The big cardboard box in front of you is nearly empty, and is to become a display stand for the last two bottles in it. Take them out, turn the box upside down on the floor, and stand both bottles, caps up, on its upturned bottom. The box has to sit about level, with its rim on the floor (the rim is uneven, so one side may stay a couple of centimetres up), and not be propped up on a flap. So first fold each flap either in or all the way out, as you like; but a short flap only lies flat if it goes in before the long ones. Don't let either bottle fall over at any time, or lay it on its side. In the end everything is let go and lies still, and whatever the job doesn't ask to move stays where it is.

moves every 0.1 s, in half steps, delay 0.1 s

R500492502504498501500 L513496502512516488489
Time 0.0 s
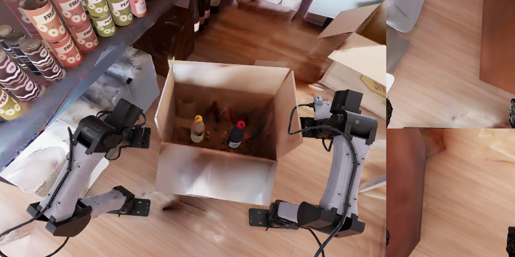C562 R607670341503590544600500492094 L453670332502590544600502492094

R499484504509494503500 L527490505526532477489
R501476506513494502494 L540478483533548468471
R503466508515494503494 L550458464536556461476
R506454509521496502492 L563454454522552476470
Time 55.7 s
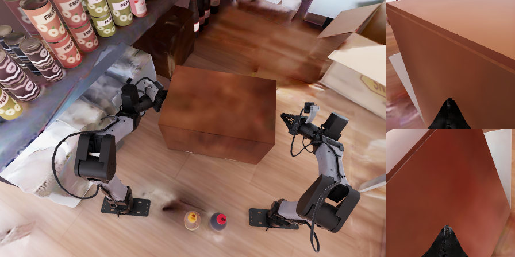C562 R598687367440528575576550542000 L481688397578517560560505420000

R497474496509496496500 L505498495
R497474496509496496500 L505498495
R497474496509496496500 L505498495
R497474496509496496500 L505498495
R497474496509496496500 L505498495
R497474496509496496500 L506498497
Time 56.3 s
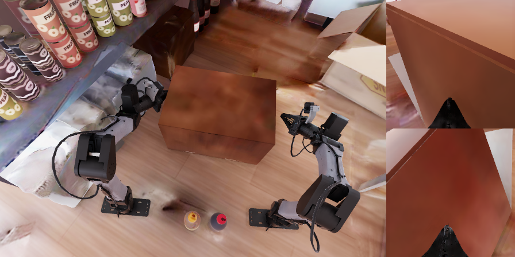C562 R598687367440528575576550542000 L481688397578517560560505420000

R498476498509496496500 L504498497
R500480500506496497500 L504498499
R500486502
R500490502
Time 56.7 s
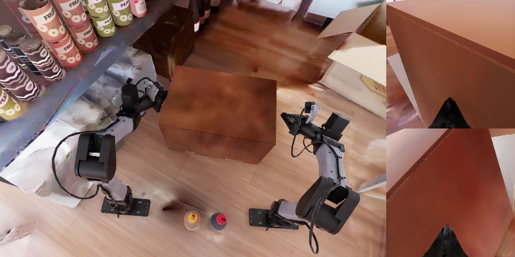C562 R597685367439527574576548545000 L481688396579517559559505419000

R500496502
L497494492498498500500
R502496502 L480480477494490501500
R502496502 L459466455490480500500
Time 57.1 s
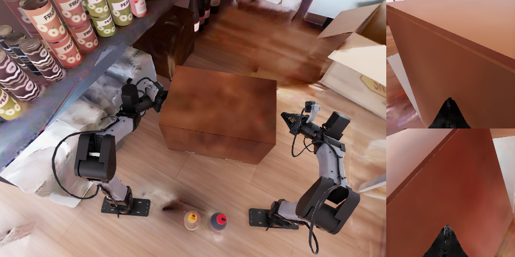C562 R597685367439527574576547545000 L481688396579517559559505419000

R502496502 L440460436486470501500
R501496504 L430472438482464499500
R501496504 L430500464478462500500
R501496504 L442530494474466501500
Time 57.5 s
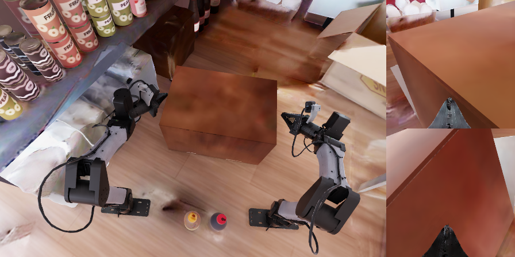C562 R597685366439527574576547545000 L479676383577514562562507421000

R501496504 L448548517474470503500
R501496504 L452552525476472502500
R501496504 L452544525480474504500
L454538527484474503500
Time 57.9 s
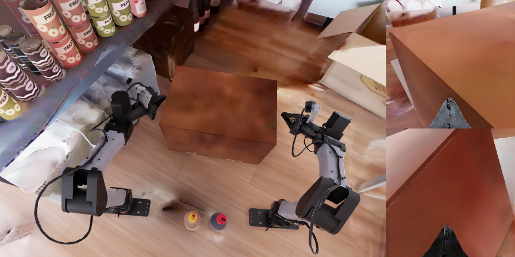C562 R597684367439527574576547546000 L478676380576517563563503423000

L454536527484474503500
L456532526486474502500
L456532526486476502500
L456532526486476502500
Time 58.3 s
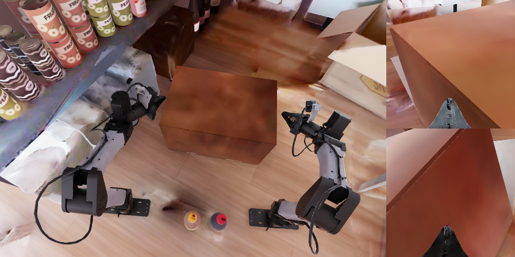C562 R598684367439527574576547546000 L477677381575518563564502423000

L456532526486476502500
L456532526488476502500
L456530526488476502500
L456532526488476502500
L456530526488476502500
L456530526488476502500
L456530526488476502500
L458530526488476502500
L500500500500500500500
L500500500500500500500
hold
L493500505
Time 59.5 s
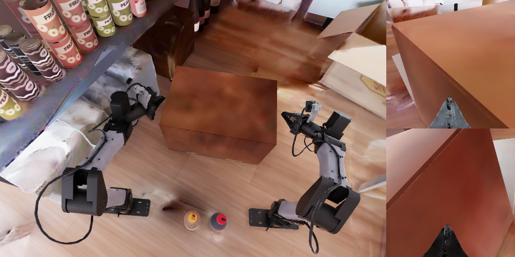C562 R598684367439527574576547546000 L477677381575518563564502423000

L491502508
L491502508
L491502508
L495504505500496502500
L507512495499502506500
L527524479496512511500
L549538457495524517500
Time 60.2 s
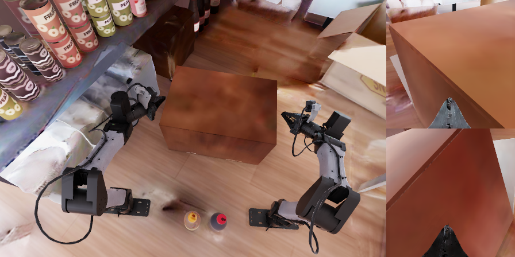C562 R598684367439527574576547546000 L478677380576518562563502422000

L567552433492536524500
L588564401491552528500
L600572370490566532500
L598574344490574532500
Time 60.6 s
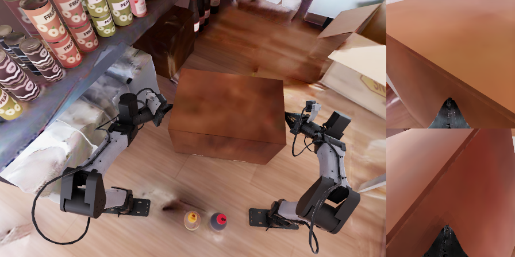C562 R599684367440527575577546544000 L486683372582526551551507414000

R485498497 L600578313487588531500
R470496493503488506500 L602578278481602528500
R455496488502482510500 L584564312479588518500
R443498486499478514500 L586560277470602512500
